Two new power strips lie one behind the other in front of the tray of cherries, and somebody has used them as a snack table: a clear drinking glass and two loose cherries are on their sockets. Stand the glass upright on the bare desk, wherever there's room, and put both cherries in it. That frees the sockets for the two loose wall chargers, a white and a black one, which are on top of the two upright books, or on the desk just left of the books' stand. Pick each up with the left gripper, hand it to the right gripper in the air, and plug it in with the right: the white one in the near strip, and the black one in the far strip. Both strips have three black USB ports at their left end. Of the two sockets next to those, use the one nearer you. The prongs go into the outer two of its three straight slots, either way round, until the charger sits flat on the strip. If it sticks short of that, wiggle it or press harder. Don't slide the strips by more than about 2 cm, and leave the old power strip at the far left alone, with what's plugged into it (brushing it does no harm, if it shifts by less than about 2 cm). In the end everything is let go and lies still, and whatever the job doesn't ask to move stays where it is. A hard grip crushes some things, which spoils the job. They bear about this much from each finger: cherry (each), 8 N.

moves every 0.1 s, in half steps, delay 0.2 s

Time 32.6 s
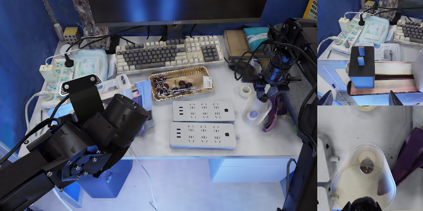C556 R577655360501600498600499498026 L457612320462547580591504541058

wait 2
R500506500 L496502507500498500493
R500514500 L495504513500500500493
R500530500 L492510529500502500490
R500540502 L489516543500504498493
R499546504 L493520543
R499546506 L496520540
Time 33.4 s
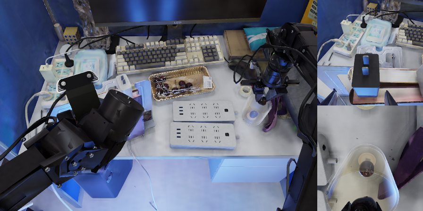C556 R577660359501600497600499498026 L454613324461546580591504542046

R499536504 L502516527
R499524504 L504512519
R499510504502500500510 L506508509500504498460
R499502504502500500510 L507508506498504498460
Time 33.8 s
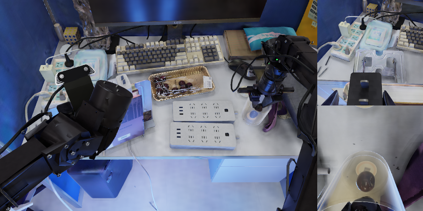C556 R577667359501600498600499498026 L452615330461546580591504542046

R500500502500500500507 L507506504498504500467
L508506502498504500472
L508506502498504500472
L508506502498504498472
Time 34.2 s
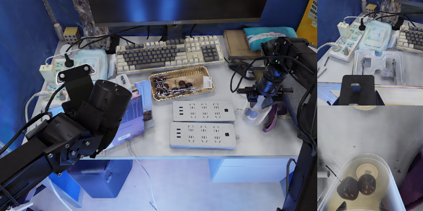C556 R577668359500600498600500498035 L452616330461546580591504542029

R500486502 L509492498
R500474500 L509480494
R500462500 L508474491
R501460496 L501476494
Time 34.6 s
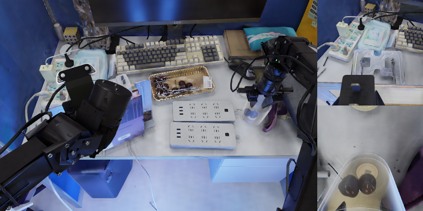C556 R577666360500600498600500498036 L453615330464547580592504540029

R501460496 L499482496
R501468494 L499484496
R501470496 L501484496
R501478496 L500488498
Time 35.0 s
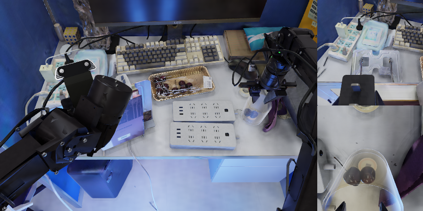C556 R577660360500600498600500498036 L454612329464548580592504539029

R501480496 L498492500
R500478498 L496494499
R500474498 L496492499
R500476498 L496494499
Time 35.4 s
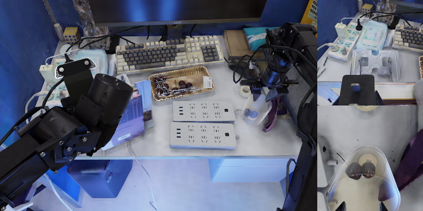C556 R577657360500600498600500498036 L454611329464548580592503539029

R501484496 L496492499
R500488498 L498492500
R500492498 L498494500
R500494498
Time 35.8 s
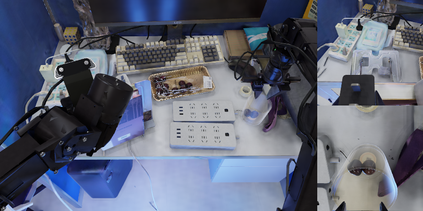C556 R577655360500600498600500498036 L454610329464547580592503539029

R500496498
R500496498
R500496498
R500496498
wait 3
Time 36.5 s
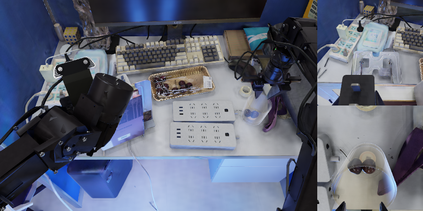C556 R577654360500600498600500498036 L454610329463547580592503540029

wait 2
R495496495504496503500 L503500495501500496490
R490492490505490505500 L507502487502500490490
R477482481510480512507 L512502470507502477490
R467476475513474517507 L517502457509504467490
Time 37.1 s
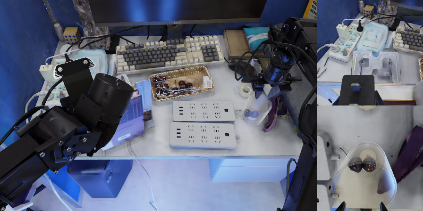C556 R576654358500600499600500501036 L455610328464547581592501540029

R459470471516468522509 L526500452511506457490
R457468471518466522506 L530502453511508455490
R455468470518464522508 L531504451512508453490
R456468468518464522505 L531504451514506454490
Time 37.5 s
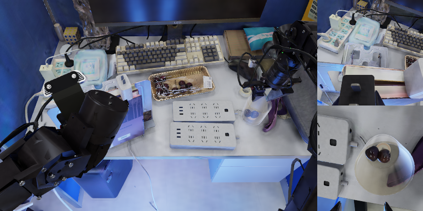C556 R570648352489599506598510518048 L457610319476548584590480538029

R456468468519464525508 L537508461514506454490
R456468468517464524506 L541512472512506453490
R455470470517464524506 L550518486512508453490
R454474468517464524500 L556522495512508453490
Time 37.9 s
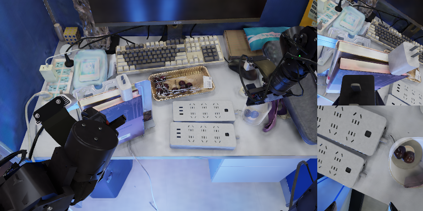C556 R563641345474596513590519540057 L463612311491546589582454533029

R452478467517464524500 L559524500512508453490
R449482471517464524500 L559522502512508451490
R448484473517464524500 L559520502514508452490
R446486474517464524500 L561520503514508452490
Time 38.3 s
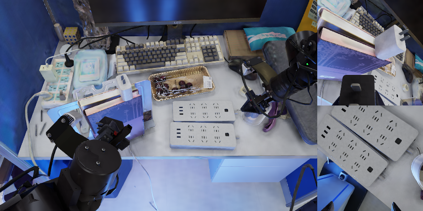C556 R555637338459590515576525560060 L472618310504540591568432527029

R446484474519464525500 L561520503514508452490
R447484472519464525500 L561520501514510452490
R447484472519464525500 L561518501514510452490
R447484472517464526500 L561516501514510452490
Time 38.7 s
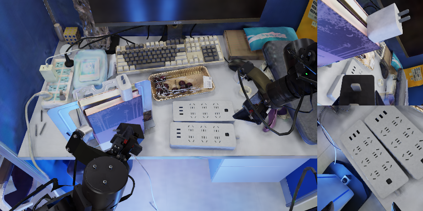C556 R547634332445582514558526577060 L481624310516530594548415519029

R447482472517464526500 L559514500517510450490
R445482470517464526500 L558514498517510450490
R445482468517466526500 L558512498517510450490
R447482469517466526500 L558510498517510450490
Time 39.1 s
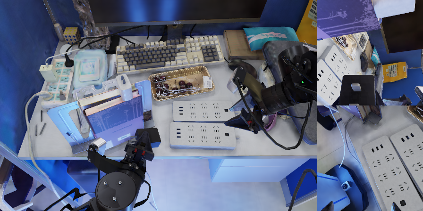C556 R538632326432573509537523590060 L491630310525518595525404511029

R447482469517466526500 L554510497516510452490
R447480469517464526500 L550508496516510454490
R449482469517466526500 L538500496512508464490
R455482472514470523500 L526494495510506473490
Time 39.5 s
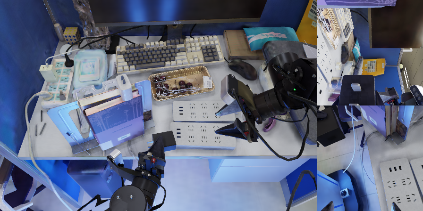C556 R529629320423564500514517598060 L501635311530503595499400503029

R465486480510478520500 L517488497508506483490
R471486484508482518500 L511490498504506491490
R475490484505484515500 L507490497503506495490
R476490487505484513500 L507492497503504496490
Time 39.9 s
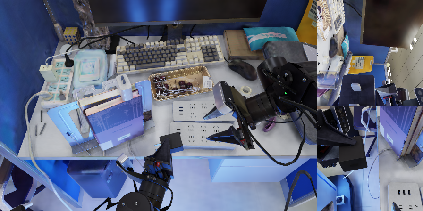C556 R524627315418556493498509600060 L503636310531497595489401501029

R480492490503488513500 L507492497503504496490
R482492490501490513500 L507492497502506498490
R487492495500494510500 L507494497
R487492495500492510500 L505496497
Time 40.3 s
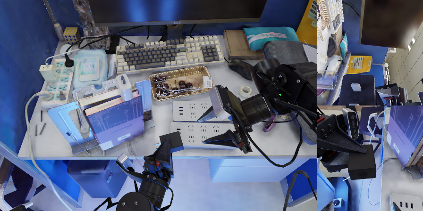C556 R521626313416553488489505599060 L504635310532496595488401500029

R483492492500492510500
R483492492500492510500
R489492496500496510500
R494494501498498508500
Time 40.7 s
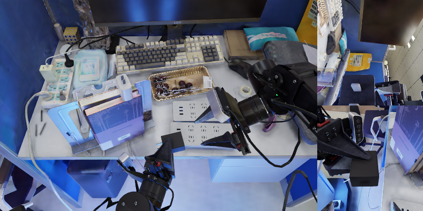C556 R519626312415551485485503599060 L504634310533496594487401500029

R494494501498498508500
R496494501499500506500
R496494501497500505500
R496496501
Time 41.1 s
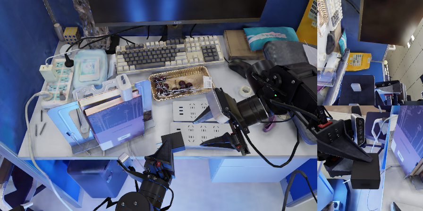C556 R518626312415550485483502599060 L504634310533496594487401500029

hold
hold
hold
hold
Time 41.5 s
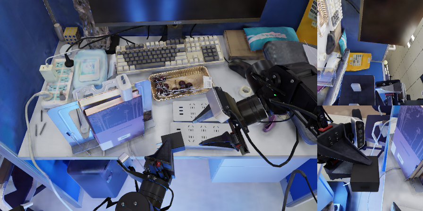C556 R518625312414548484483503599060 L504634310533496594488401500029

hold
R494506499
R486510497
R474522497500500502495
R468526495501500504495
R474520499
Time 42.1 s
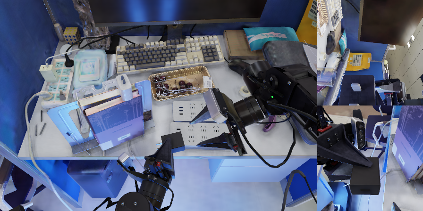C556 R516627311414548483483503598059 L504634310533496594488401500029

R477514501
R480512500
R480512498
R485508501
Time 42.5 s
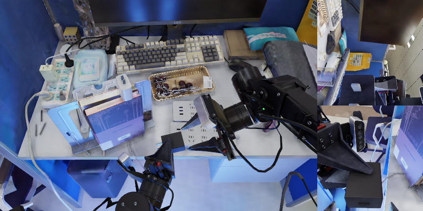C556 R511631310413546483482503598056 L504634310533496594488401500029

R489508502
R490510500
R488512499
R491510502
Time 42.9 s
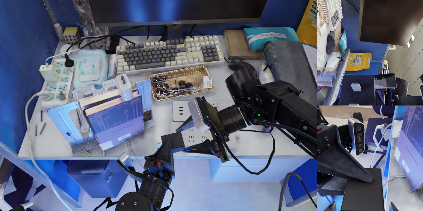C556 R508632310413546482482503598056 L504634310533496594488401500029

R493510505
R493510503
R495508503503502496460
R501506504503502496460
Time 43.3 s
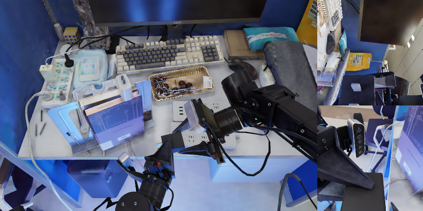C556 R506633309413545482482503598056 L504634310533496594488401500029

R503504505503502496460
R502504502502502498461
R502504502502502498461
R502504502502502498461
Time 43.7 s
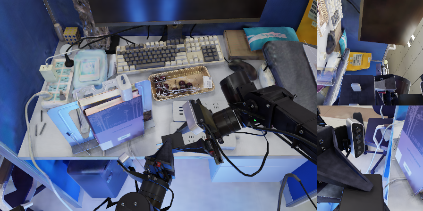C556 R506633309413546483482503598040 L505634310534496594488401500029

R502504502
R502504502
R502502502
hold
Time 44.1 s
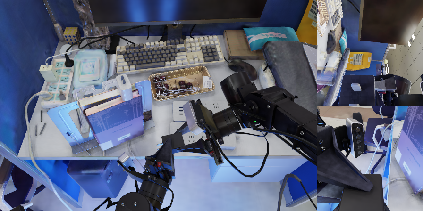C556 R506633309413546483483503598040 L505635310534496594488401500029

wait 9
L498500502500498498526
L498500502500498498526
L498500502500498498522
R495492493497496505490 L504504499500502500505
R493490492495496505490 L505506497
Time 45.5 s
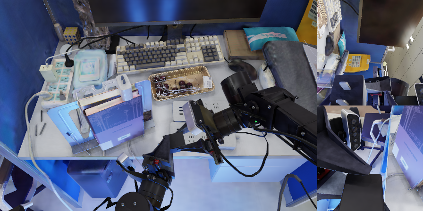C556 R507635311414549486485502599040 L504634310532495595486401499053

R495490493495496505490 L505504497
R495490495497498505490 L505502497
R496494497 L504502499
hold
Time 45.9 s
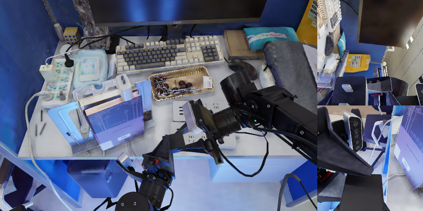C556 R506634310413547484483503599040 L504634310532495594487401499053

R507498508504496499490 L495502483
R513498517507492495490 L488502469
R524498534515486487490 L478500450499498506500
R532502543520480482490 L471494445498496510500
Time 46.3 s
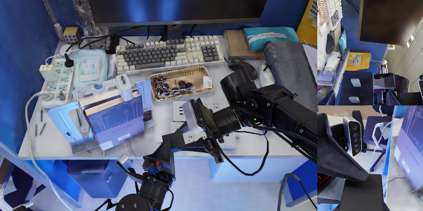C556 R507633311414548483481501598040 L504635307534496594487401500053

R534512542526476475490 L473490464495494523500
R532522533526474473490 L476490489491494535500
R529524529528472473490 L480488508489492543500
R527524528528472473490 L485488515486492546500
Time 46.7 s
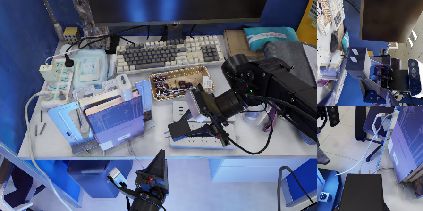C556 R511633320422559480468490594040 L499632300533500595496400502053

R527524528528474473490 L484488517485492550500
R525524528526474473490 L480490516485492550500
R525524528527474471490 L478490516485494550500
R527524528527472471490 L478488518487492550500
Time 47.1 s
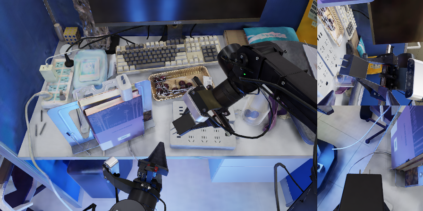C556 R515636326434573480451479585040 L498627303528515595522403509053

R526524530527472471490 L478486516487492550500
R528524530527474471490 L476486515487492550500
R528522530527474471490 L474484515485492550500
R528522530529474471490 L474484517487492550500
